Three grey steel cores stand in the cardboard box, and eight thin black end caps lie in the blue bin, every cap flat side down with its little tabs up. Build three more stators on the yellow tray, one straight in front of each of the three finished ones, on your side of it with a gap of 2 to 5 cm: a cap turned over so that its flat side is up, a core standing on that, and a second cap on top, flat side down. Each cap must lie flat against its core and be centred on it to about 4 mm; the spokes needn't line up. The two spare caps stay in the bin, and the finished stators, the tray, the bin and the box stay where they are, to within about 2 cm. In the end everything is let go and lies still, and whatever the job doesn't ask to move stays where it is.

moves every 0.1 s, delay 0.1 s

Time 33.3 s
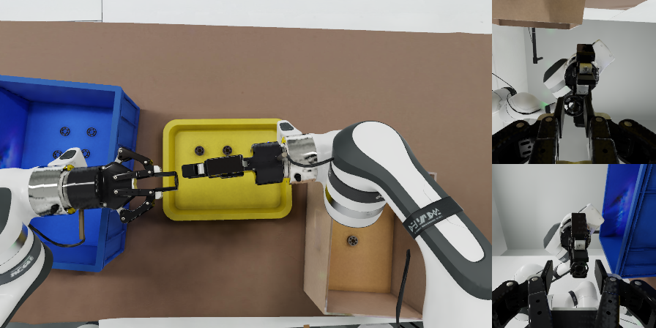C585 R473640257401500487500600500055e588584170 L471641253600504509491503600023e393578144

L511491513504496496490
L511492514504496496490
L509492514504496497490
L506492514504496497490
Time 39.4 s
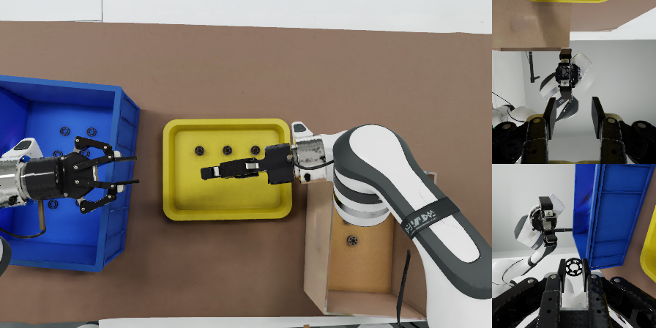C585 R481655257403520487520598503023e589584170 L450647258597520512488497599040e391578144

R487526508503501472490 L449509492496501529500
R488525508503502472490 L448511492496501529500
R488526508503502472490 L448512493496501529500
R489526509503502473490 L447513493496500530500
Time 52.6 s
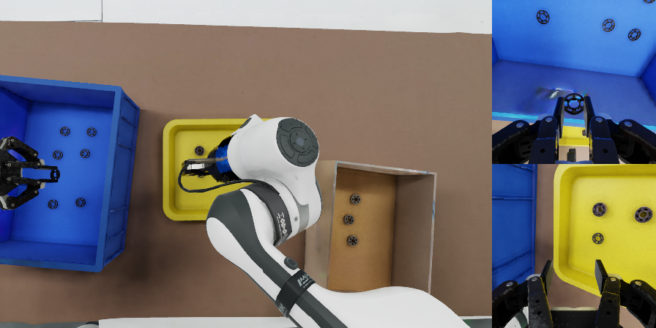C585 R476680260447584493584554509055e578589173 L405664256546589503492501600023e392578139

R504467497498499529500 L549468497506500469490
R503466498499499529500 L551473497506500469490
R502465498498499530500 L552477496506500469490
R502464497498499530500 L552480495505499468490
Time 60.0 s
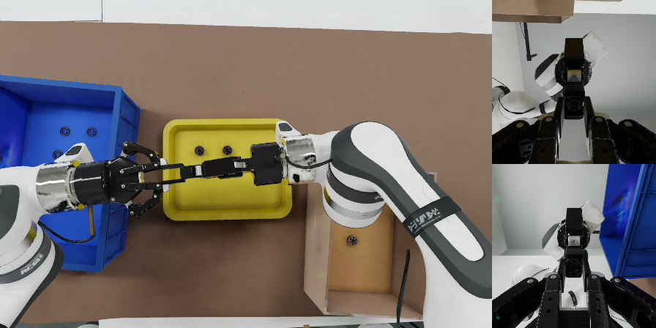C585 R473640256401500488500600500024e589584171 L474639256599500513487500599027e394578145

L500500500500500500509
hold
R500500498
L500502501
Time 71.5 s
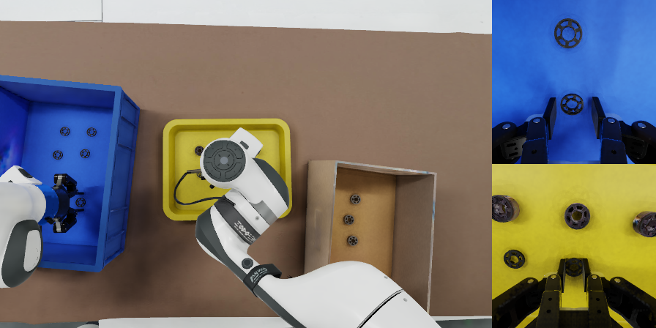C585 R493713260500600499599500513024e566598180 L395712240500600500496500600040e396578144

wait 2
R500498499500500500520 L500499499500500500460
R500498499500500500520 L500499499500500500460
R500498499500500500520 L500499499500500500462
R500498499500500500513 L500499499500500500478
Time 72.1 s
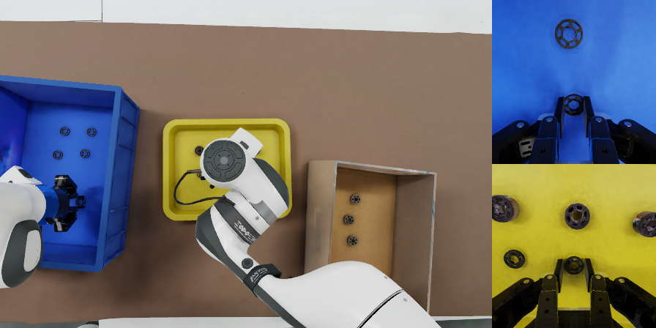C585 R493713260500600499599500513043e566598180 L395712240500600500496500600023e396578144

L500499499500500500478
L500499499500500500478
hold
hold
hold
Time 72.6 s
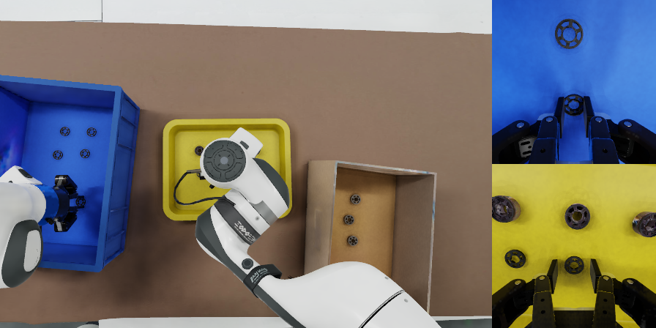C585 R492712260500600500599500513043e566598180 L395712240500600500496500600023e396578144

hold
hold
R501491499500500500512 L500489499
R501480499500500500512 L500479499
R500468499500500500511 L501462499
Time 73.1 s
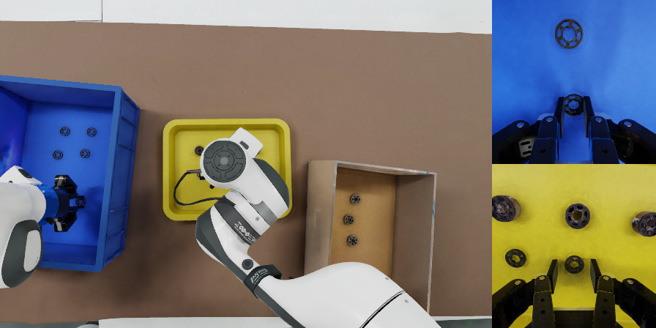C585 R492712260500600500599500513049e567598179 L395712240500600500496500600023e396578143

R500460498 L502446499
R498459497499500503500 L503436500500499497490
R496462498498500506500 L505432500501499494490
R494466498497500513500 L508434499501499488490
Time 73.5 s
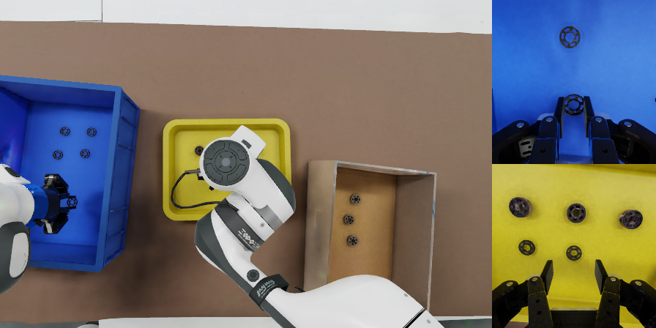C585 R492699261498600502599501513055e570594176 L395698240499600500495500600023e398578134

R493470496495500519500 L510436499501500484490
R494471495494498525500 L511438499501501479490
R495471497495498528500 L513438501501502476490
R495469497496498530500 L517439502501502472490
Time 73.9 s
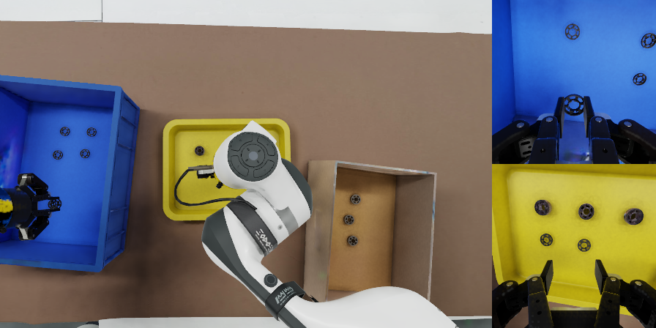C585 R490690260480598498597520511055e575590173 L395681240512599502492499600023e399578126

R495468496497498530500 L521439503502502470490
R494467496497498531500 L531443506503502468490
R493467496498498531500 L539447508503502468490
R493467497498498531500 L547456509503502468490
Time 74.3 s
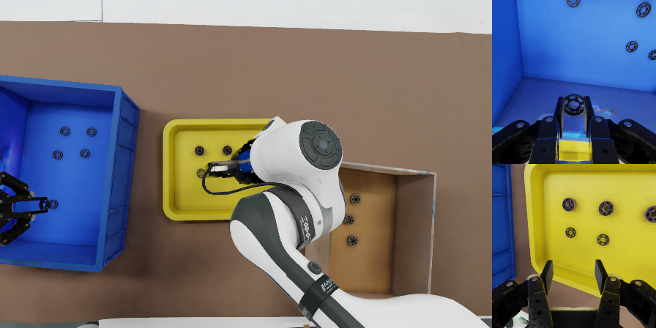C585 R489683259456590494589545509055e582586170 L398667240535594504491499600023e397578123

R493466499499499530500 L552464510503503468490
R492465500499499530500 L554470511503503468490
R492464500499499530500 L554475513503502467490
R492462499498499531500 L553478514503502467490
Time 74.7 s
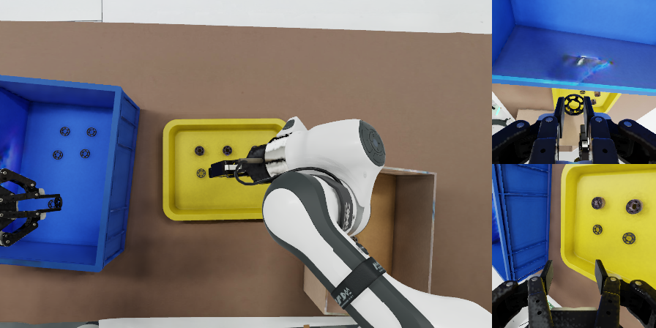C585 R487673258430571491571570507055e586584168 L414657243563578507489499599023e394578123

R492461499499499532500 L553481514503502467490
R493460500499499532500 L552482513503501468490
R493459501500499532500 L551481513504501468490
R493458502500499532500 L551479513504501468490
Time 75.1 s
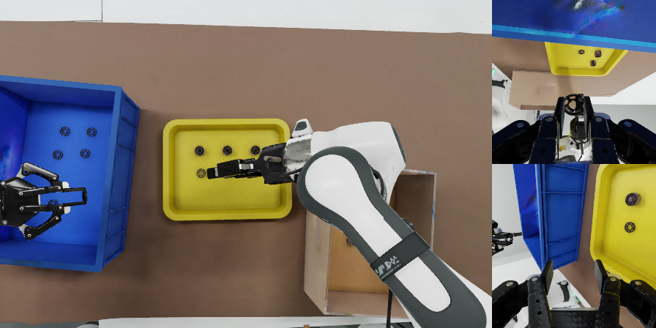C585 R486664257414549488549587503055e589583167 L429652246582556510489500599023e392578127

R493457503500500532500 L550478513504500467490
R493457504500501532500 L549478513504500468490
R493458506500501532500 L547479513504500469490
R490460507501502529500 L546479514504500471490
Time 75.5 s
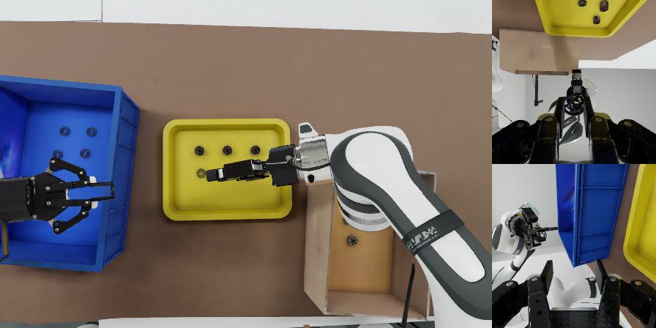C585 R484654255404523485523597499055e591583168 L443648249595531511488501599023e391578133

R488462509502502525500 L546479515504499474490
R485464511502502519500 L546480515504499478490
R485464511503502515500 L545481515504499481490
R488470513503503511500 L533484512503499486490
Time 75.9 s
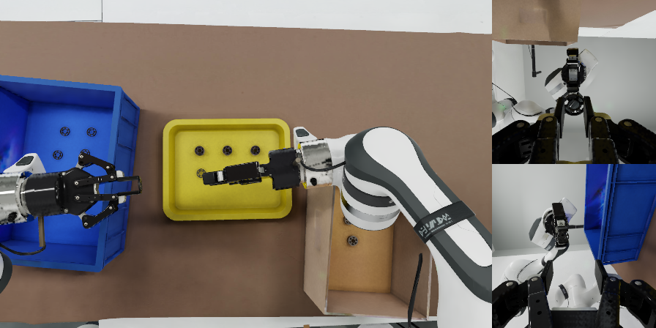C585 R482647253402508485509600497055e591583169 L455644251599512512488502599023e391578138

R489474515504503509500 L529485512503499489490
R490477515504503508500 L525485513503499491490
R492480515504503507500 L519486513503499493490
R491482515503503507500 L519488513503499494490
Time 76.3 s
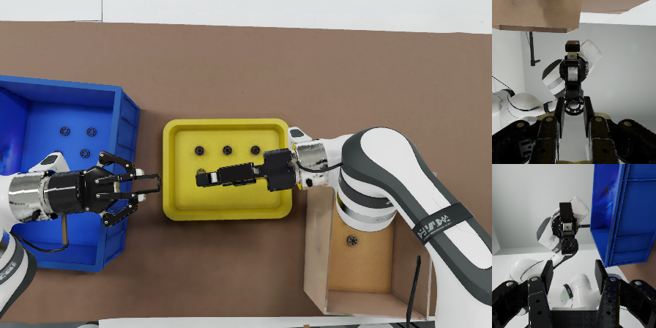C585 R479644253401506484506600497055e591583169 L464642251599504512488503599023e392578141

R490484515503503507500 L518489515503499495490
R488485516503504507500 L518490515503498496490
R486486516503504506500 L517492516503498496490
R485487517503504506500 L517493515503498496490
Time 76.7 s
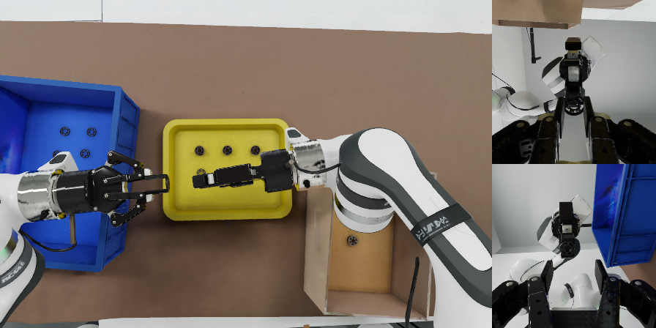C585 R477643252401505484505600497055e590583168 L467641252599503511489502599023e393578141

R484487517503504506500 L516493515503498496490
R486488518503504506500 L515493515503498497490
R488489519503504506500 L515493516503498497490
R491489520503504506500 L515493516503498497490
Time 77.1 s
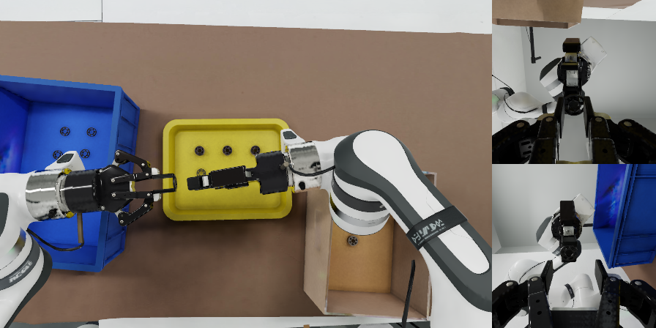C585 R475643251401505484505600498055e590583168 L470641252599503511489502599023e393578142

R492489520503504506500 L515493515503498496490
R492490520503504506500 L513494515503498496490
R492490520503504506500 L510494514503498496490
R492490520503504506500 L508494514503498497490
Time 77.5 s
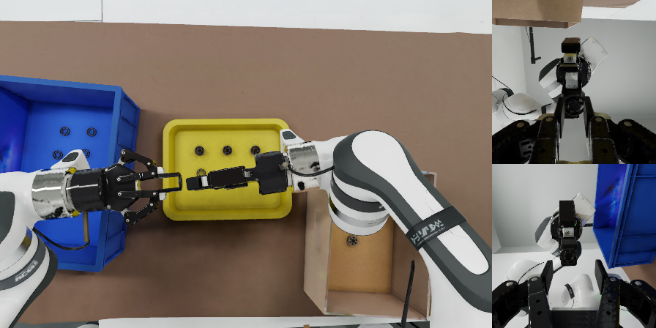C585 R475642251401505484505600498055e590583168 L473641252599503511489502599023e394578142

R492490520503504506500 L507493514503498497490
R492490520503504506500 L507493514503498497490
R493492517502503505500 L507493513503498496490
R495496512502502504500 L506494513503498496490
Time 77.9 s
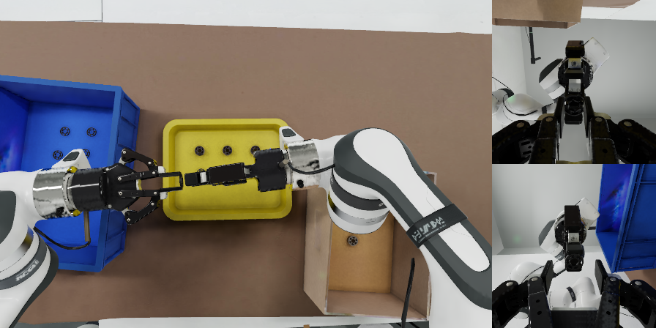C585 R474641254401502486502600499055e590583169 L473640253599503511489502599023e394578143

R497499507 L506496511502498497490
R499499504 L504496510502499498490
R500498502 L504496509502499498490
R500497501 L503495509502499498490
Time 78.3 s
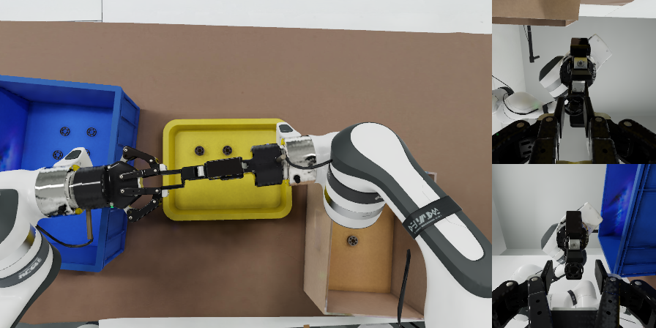C585 R473641256401500487500600500055e589584171 L473640254599502512488501599023e394578144

R500498501 L503496508
L503496508
L503497508
L503497508
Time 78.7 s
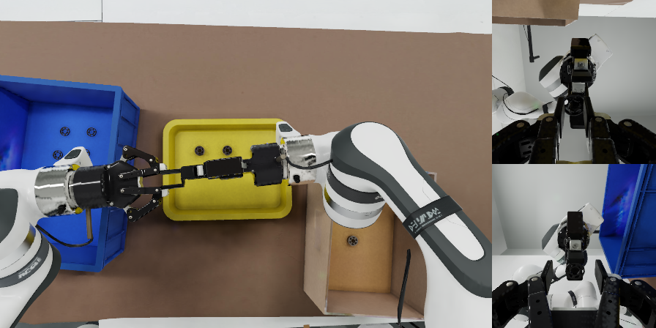C585 R473640256401500487500600500055e589584171 L473640254599502512488501599023e394578144

L503497508
L503496508
L503496508
L503497507
L503497506
L502497506
L502497506
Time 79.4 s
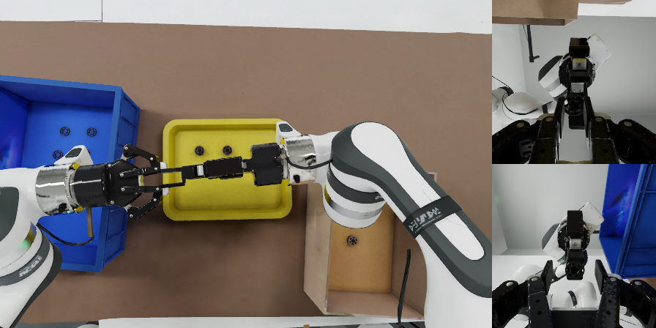C585 R473640256401500487500600500055e589584171 L474640255599502512488501599023e394578144

L502497506
L502497506
L502497505
L501498505
L501499503
L500499502
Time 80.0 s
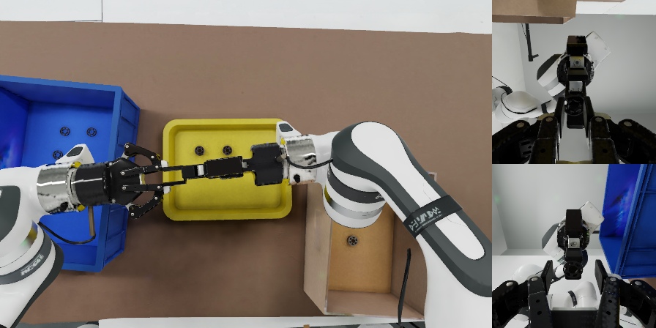C585 R473640256401500487500600500055e589585171 L474639256599501512488500599023e394578145

L500499502
L499498502
L499498502
L499499502
L499499501
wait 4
R501500499499500500460
R501500499499500500460
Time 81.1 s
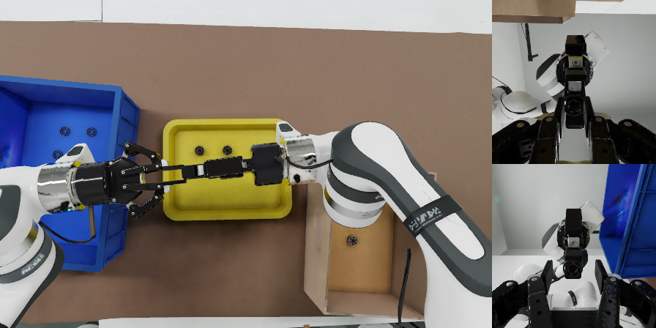C585 R473640256401500487500600500055e589585171 L474639256599500512488500599023e394578145

R501500499499500500460
R500500499499500500461
R500501499500500499477
R500500498500499499477
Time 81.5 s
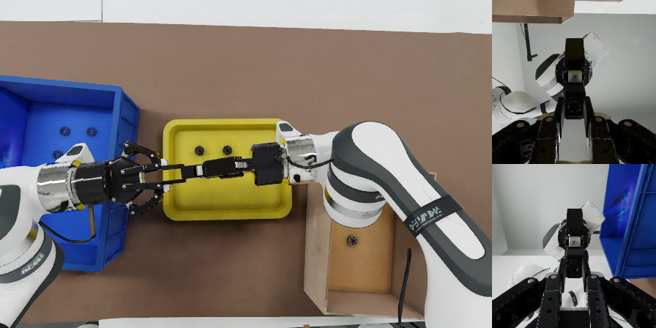C585 R473640256401499488499600500023e589585171 L474639256599500513487500599023e394578145

R500500499500499499477
R500500498
R500500498
R500500498
R500500498
R500500498 L500499500500500499518
R500501499 L500499500500500499518
R500501498 L500499499500500499518
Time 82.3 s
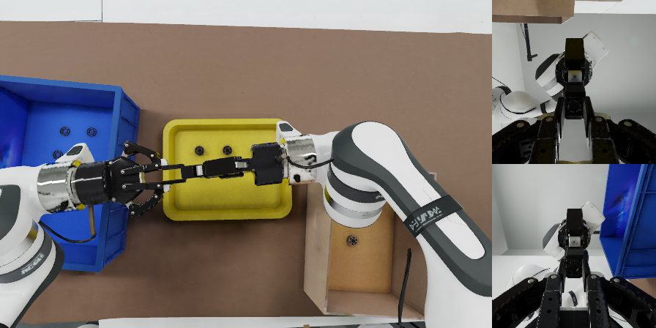C585 R473640256401499488499600500023e589585171 L474639256599500513487500599030e394578145

R500501499 L500499499500500500509
R501501499
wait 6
R510501500 L490500498
R520501501 L481500497
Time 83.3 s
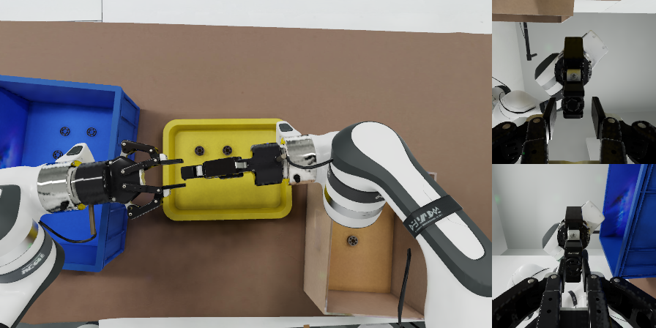C585 R473640256401500487500600500023e589585171 L474639256599500513487500599040e394578145

R526508502 L468503499
R529516501499500499490 L458508499500501502500
R527523499499500495490 L451513498499502507500
R525527497500500492490 L449517499499502510500
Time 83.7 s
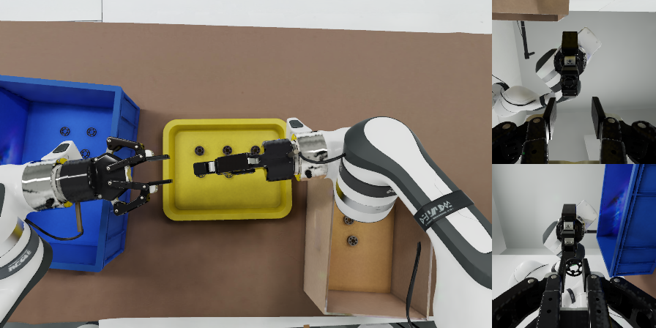C585 R479643258401501487501600500023e591585172 L466639258599500514486499599040e393578145

R521528496501500487490 L450518500498503516500
R519529497502500483490 L452516502497503521500
R517529498502501478490 L453514505496503525500
R517528498502502474490 L453512508496502528500
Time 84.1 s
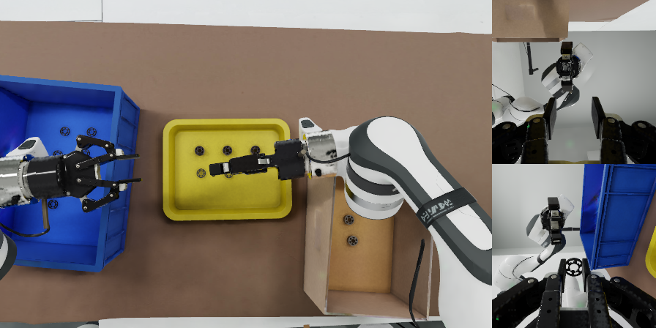C585 R486652259402513486513599502023e592584172 L452645259598514512488498599040e391578145

R516525499502502472490 L453513509496501530500
R514523498503503472490 L452514509497500530500
R513522499503503472490 L451515509497500530500
R513523500503503472490 L450516509497500530500
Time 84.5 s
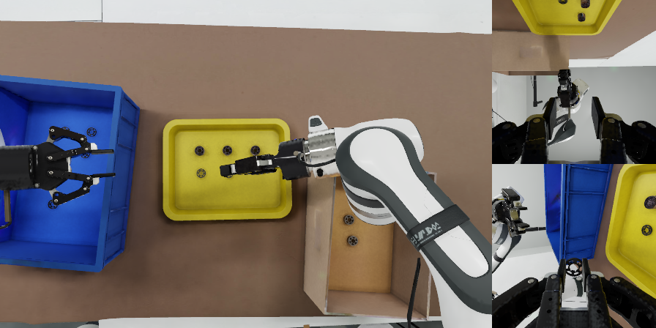C585 R491663259411544487543590506023e591583168 L437649261590543509491497600040e390578144

R513524500503502472490 L450516510497500530500
R513524501503502473490 L450515511497499530500
R513524502503503473490 L450515512497499530500
R513524503504503474490 L450516513497499531500
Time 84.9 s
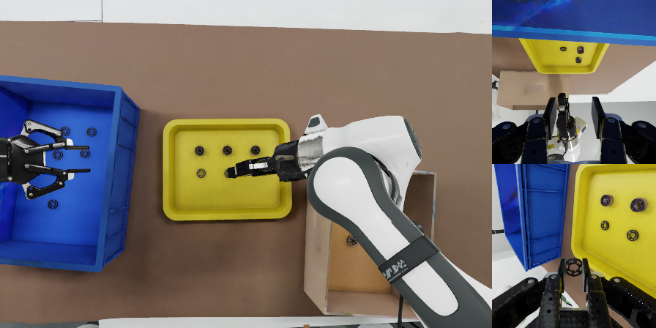C585 R496673259428569488568573510023e590582166 L423654263574567507493497600040e390578144

R513524503504503474490 L450518514497500531500
R512524504504502474490 L451519515497500531500
R512525504503502474490 L454526516497500530500
R511526506503502474490 L457532517497499530500
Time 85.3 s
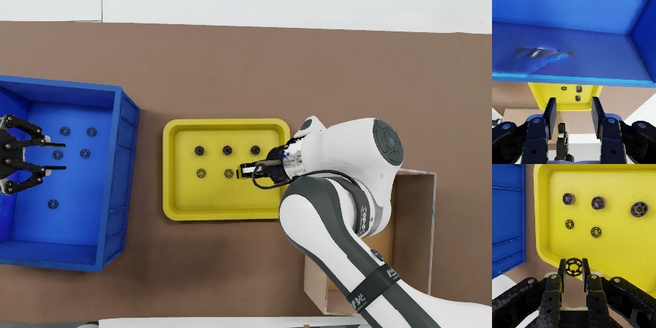C585 R502681258451587492586550513023e588583166 L409658265551586505495498600040e390578145

R510528508504503475490 L464539516498499530500
R508529509504503475490 L471544515498499530500
R507530508503502476490 L479547512498500529500
R507530507503502476490 L485550509498500528500
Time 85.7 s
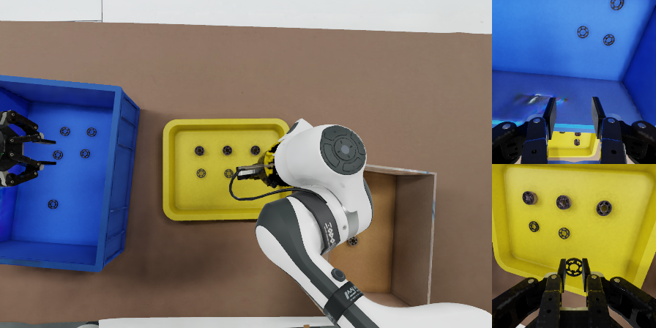C585 R507689259477597497596524514023e585584168 L400669268525597502496499600040e391579149

R506529506502502480490 L489551507499500523500
R506527506501502483490 L491551507500500519500
R505523505501502488490 L491550506501500514500
R504518505500502491490 L490548506501500510500
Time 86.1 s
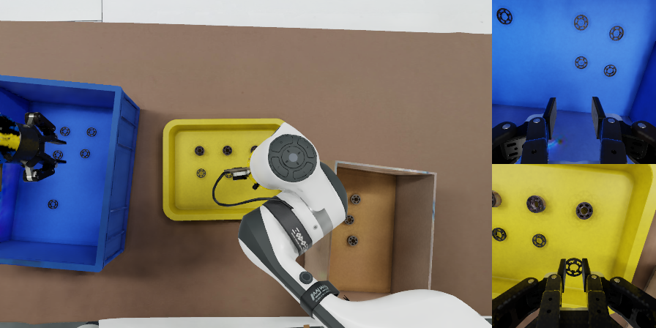C585 R510697260494600499599506514023e581587172 L399682269507600499496501600040e392580155

R502510504500501494490 L492535505501500506500
R500507503500501497490 L493529505501499505500
R499505502 L494525505501499504500
R498503501 L494518505502499504500
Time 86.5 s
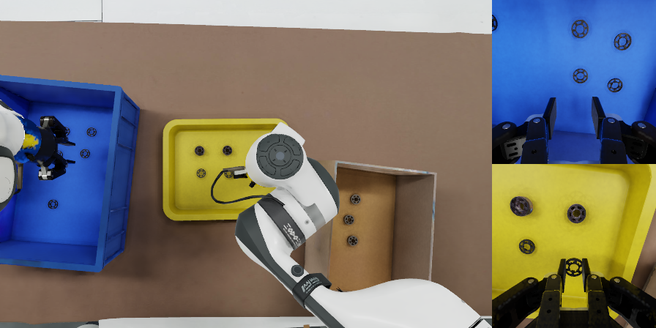C585 R512702261499600499599501514023e580589174 L398693270503600499496502600040e393582160

R498505501 L495517504502500504500
R498507501 L495516504502500504500
R497509501 L495515504501500503500
R497511501 L495514504501500503500
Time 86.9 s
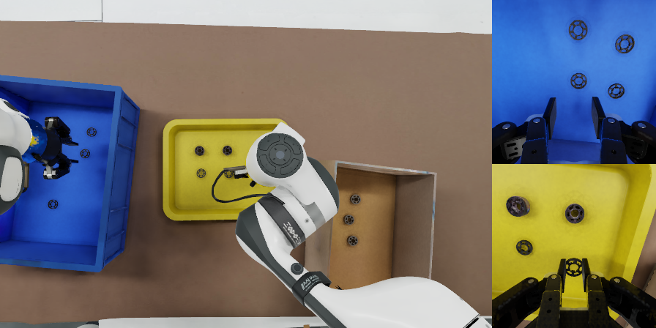C585 R512703261499600499599501514023e579589175 L398698271503600499496501600040e393583162

R496511501 L495514504501500503500
R496511502 L495513505502500503500
R496509502 L495513505502500503500
R496506502 L495513504502500503500
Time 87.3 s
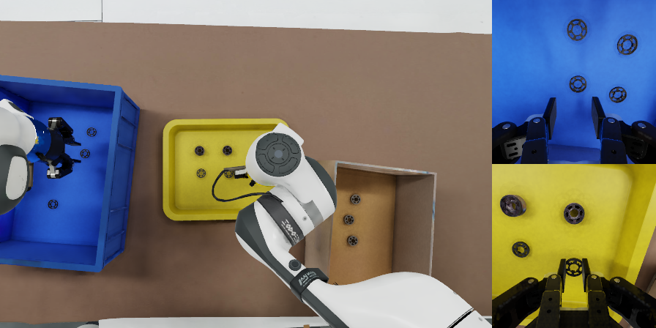C585 R512705261500600498599501514023e579590176 L398701271503600499496501600040e392583164

R496503502 L495513504501500503500
R496502501 L495513503501500503500
R496501501 L495510503501500503500
R496501501 L495507503502500503500
